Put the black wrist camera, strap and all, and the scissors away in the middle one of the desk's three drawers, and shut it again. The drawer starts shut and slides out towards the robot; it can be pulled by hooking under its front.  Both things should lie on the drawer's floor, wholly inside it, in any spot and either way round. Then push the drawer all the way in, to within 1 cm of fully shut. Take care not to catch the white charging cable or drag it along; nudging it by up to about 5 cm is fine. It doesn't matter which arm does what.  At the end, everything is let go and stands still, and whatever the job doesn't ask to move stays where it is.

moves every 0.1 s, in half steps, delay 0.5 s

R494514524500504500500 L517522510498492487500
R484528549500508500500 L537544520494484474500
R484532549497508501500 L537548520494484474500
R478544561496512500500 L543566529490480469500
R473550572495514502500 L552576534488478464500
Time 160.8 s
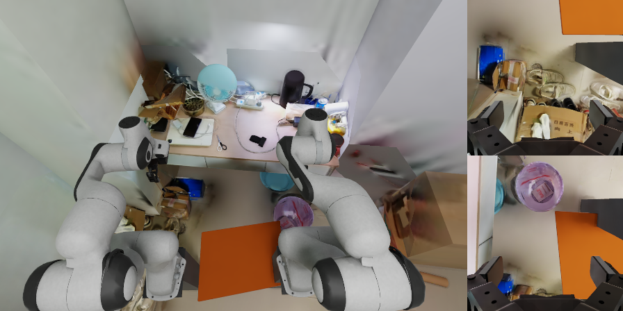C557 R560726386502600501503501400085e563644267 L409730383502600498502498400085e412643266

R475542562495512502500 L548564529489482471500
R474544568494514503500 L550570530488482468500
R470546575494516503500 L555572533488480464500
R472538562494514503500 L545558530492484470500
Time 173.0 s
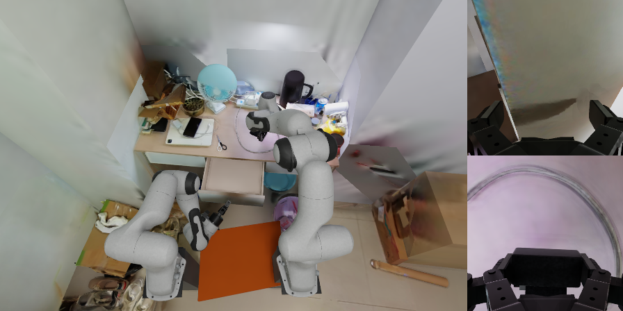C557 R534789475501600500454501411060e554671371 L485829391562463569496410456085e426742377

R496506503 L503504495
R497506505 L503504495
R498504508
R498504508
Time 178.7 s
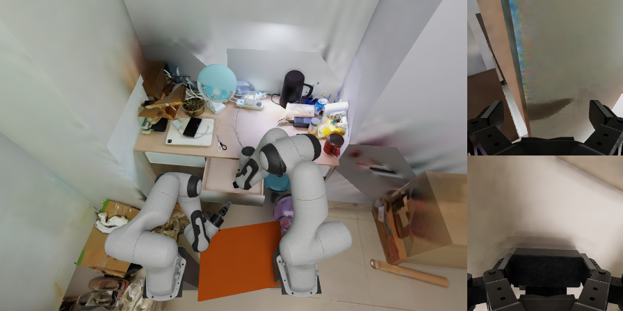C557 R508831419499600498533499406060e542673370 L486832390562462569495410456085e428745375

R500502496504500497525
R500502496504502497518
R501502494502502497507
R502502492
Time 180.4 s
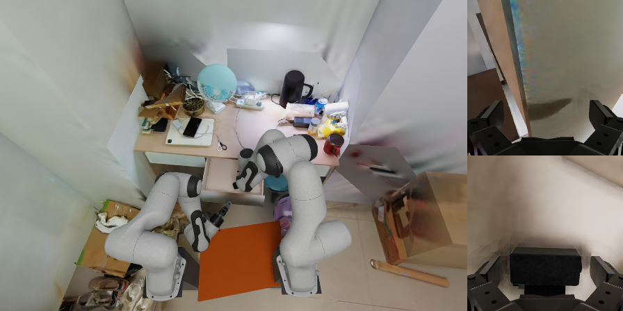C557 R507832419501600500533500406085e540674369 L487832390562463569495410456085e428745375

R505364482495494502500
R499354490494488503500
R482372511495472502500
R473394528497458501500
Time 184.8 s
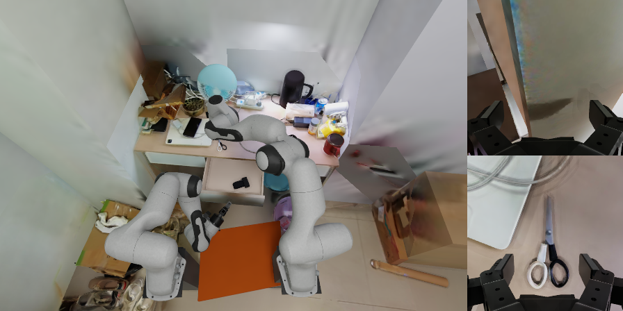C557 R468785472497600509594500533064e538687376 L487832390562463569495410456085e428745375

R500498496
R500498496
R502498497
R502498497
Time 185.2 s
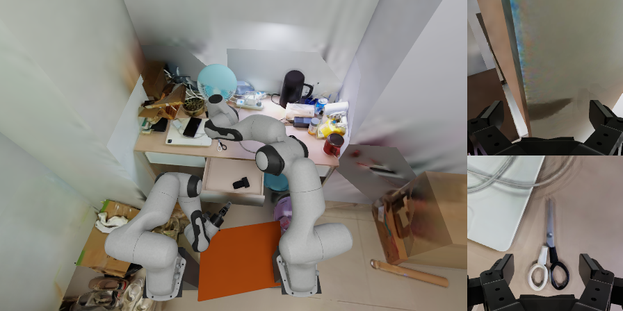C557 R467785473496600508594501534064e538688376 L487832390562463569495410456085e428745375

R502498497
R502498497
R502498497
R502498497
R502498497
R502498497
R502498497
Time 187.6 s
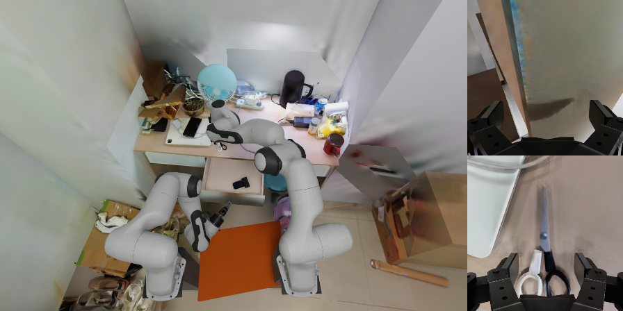C557 R469798472497600502594503533055e538697379 L487832390562463569495410456085e428745375

R489510524508500498460
R490510522505500498462
R493510517505500498466
R498510512503500499466
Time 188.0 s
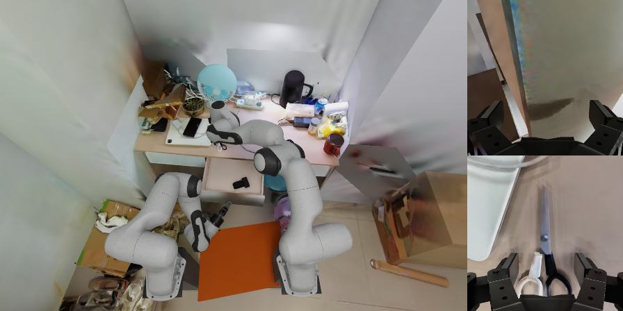C557 R469800472497600502594503533054e537698379 L487832390562463569495410456085e428745375

R503510506501500498467
R505510503
R507510499
R508510498
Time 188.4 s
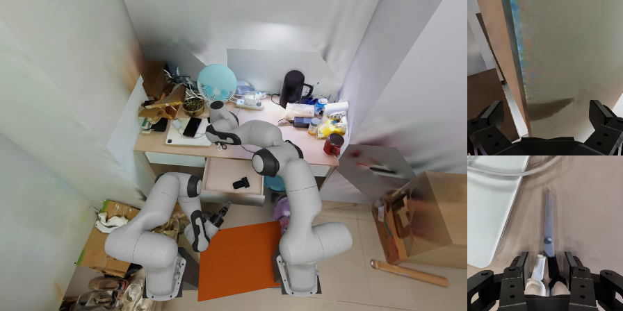C557 R468800474497600504594501533034e536699379 L487832390562463569495410456085e428745375

R507510495
R507484495
R507460495
R509426491
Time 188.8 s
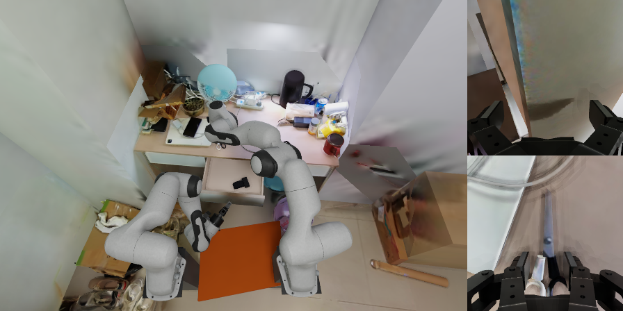C557 R467800475497600506594501533033e534701379 L487832390562463569495410456085e428745375

R511394488
R513402484
R512422479
R512452475
R512476470493500501490
R511488472493500501490
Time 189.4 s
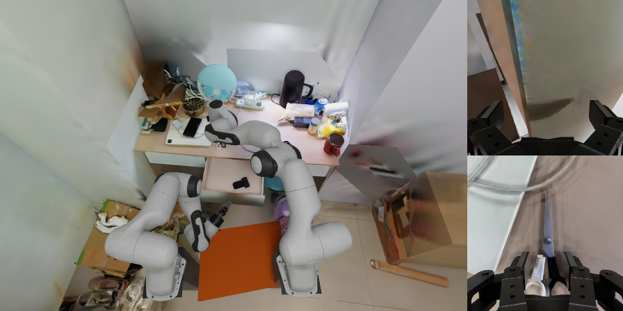C557 R467798476497600507594501533033e534700378 L487832390562463569495410456085e428745375

R511496472493500501490
R509504475
R505508480
R501510487
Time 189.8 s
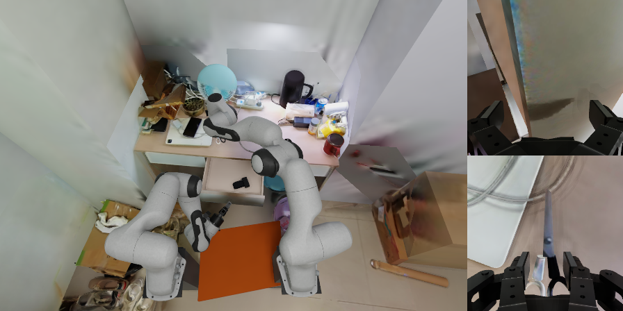C557 R467788478498600508595500533033e535695377 L487832390562463569495410456085e428745375

R497508494
R495504502
R497500505
R496498507
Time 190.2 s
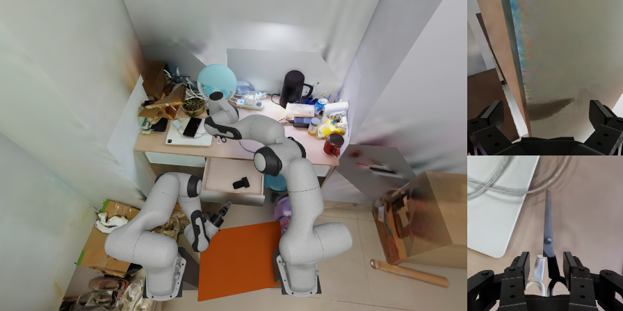C557 R469785475497600506595501532033e537692377 L487832390562463569495410456085e428745375

R496498507
R496498507
R496500507
R496500507
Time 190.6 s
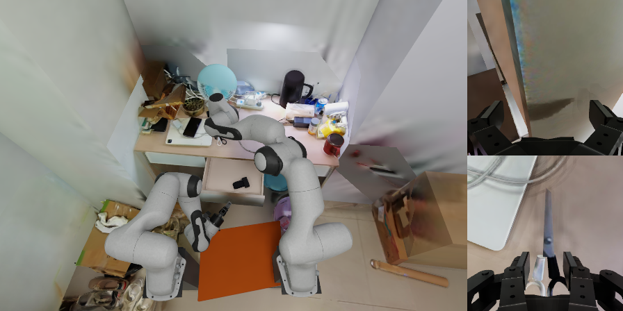C557 R469786473497600505594501533033e537691377 L487832390562463569495410456085e428745375

R497500505
R499500506
R498502503
R498502503
R499504502
R499504502
R499504502
R499504502
R502504471500506500490
R504506443500514500490
R509506414501518498490
R517500416499514497490
R531492403500516496490
R540486396500518496490
R546486386500522496490
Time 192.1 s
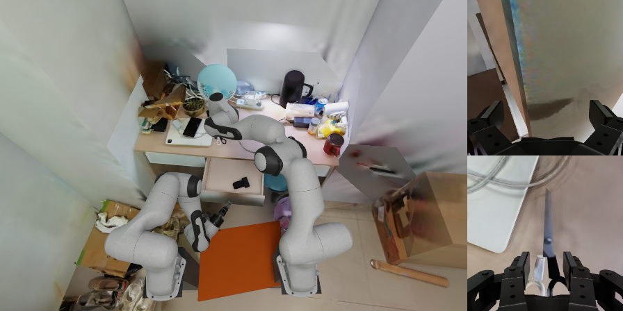C557 R468786474496600505595502531033e537690377 L487832390562463569495410456085e428745375

R543488403498516495490
R543490398498518495490
R542490395500518496490
R541492385500522496490
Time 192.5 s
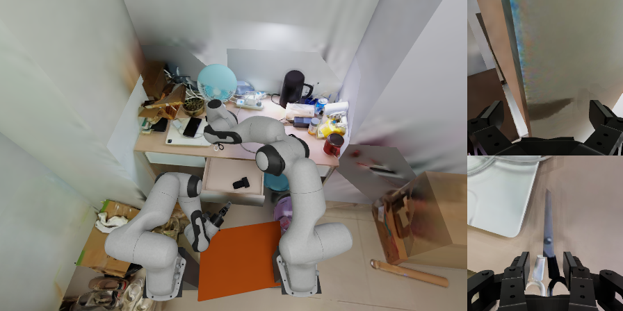C557 R465789464496600506597503524033e538684374 L487832390563463569495410456085e428745375

R539492402500516496490
R539498401500516496490
R539504398500518496490
R538512391502520497490
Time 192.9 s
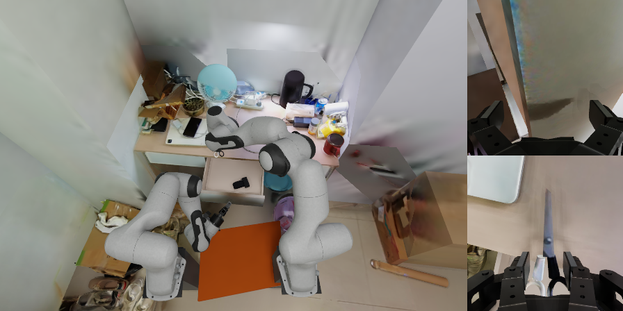C557 R467788453497600506599502515033e540674370 L487832390563463569495410456085e428745375

R537536401502518497490
R535558417502514497490
R533566436502510497490
R528578458503504495490
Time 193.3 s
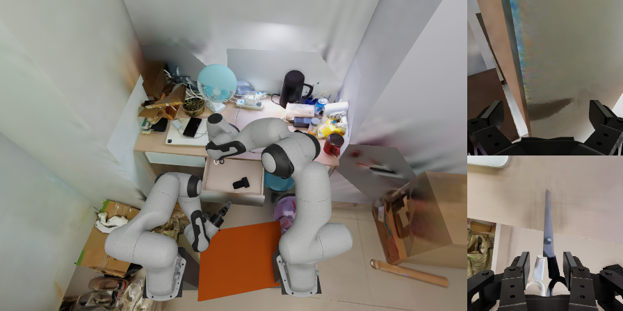C557 R468789441497600506600502506033e541667365 L487832390563463569495410456085e428745375

R521586475
R515588485
R511598488
R507602492
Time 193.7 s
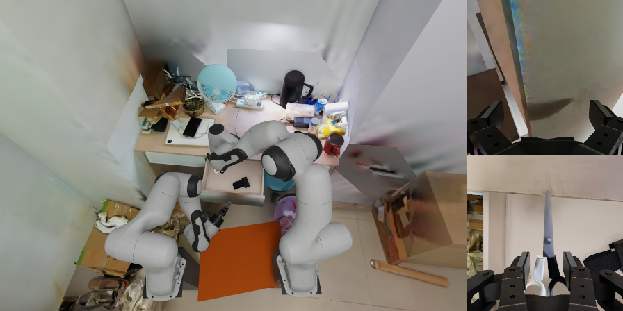C557 R470795430497600505600503497033e541664362 L487832390563463569495410456085e428745375

R504596497
R500586500
R499578502
R499564502
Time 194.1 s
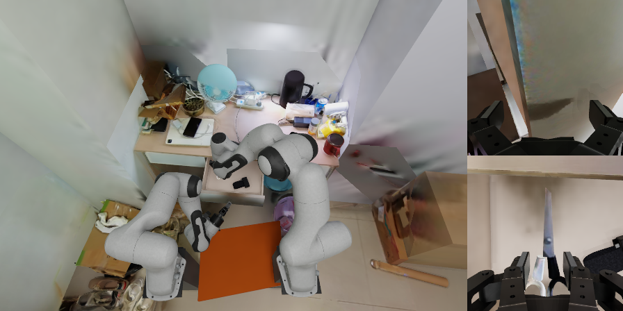C557 R473806426498600505600502495033e538668364 L487832390563463569495410456085e428745375

R499554502
R499542502
R499532502
R502524501
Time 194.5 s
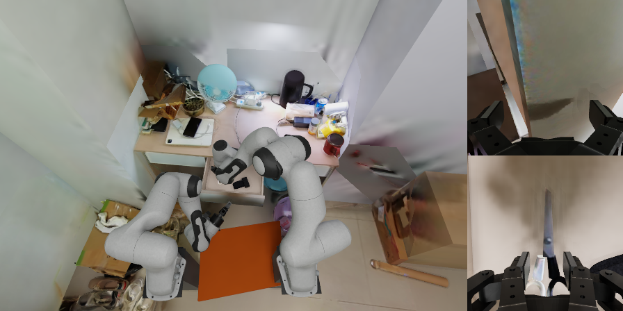C557 R474820425498600505600502495033e534676368 L487832390563463569495410456085e428745375

R502518501
R503512499
R503508499
R502506497504498497514
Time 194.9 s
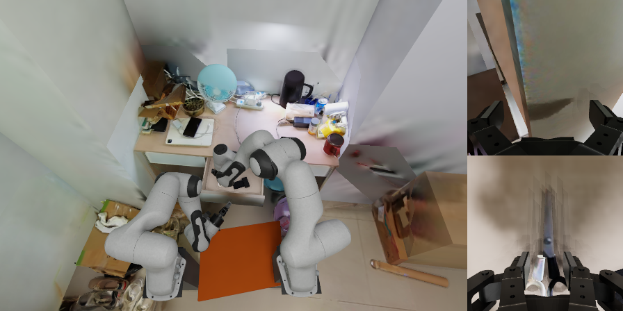C557 R473828425499600505600502495033e532681371 L487832390563463569495410456085e428745375

R502506497504498497505
R502506497504498497505
R502506497
R502504497
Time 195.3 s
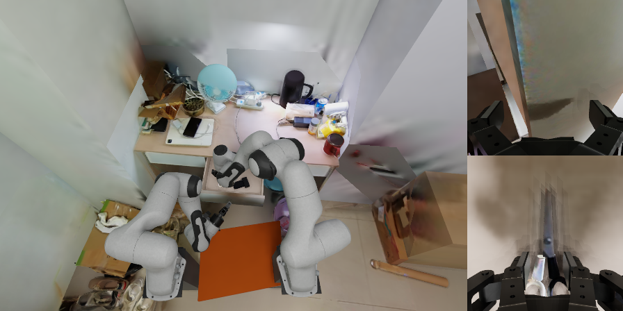C557 R473830426499600505600502495033e532683371 L487832390563463569495410456085e428745375

R502502497
hold
hold
hold
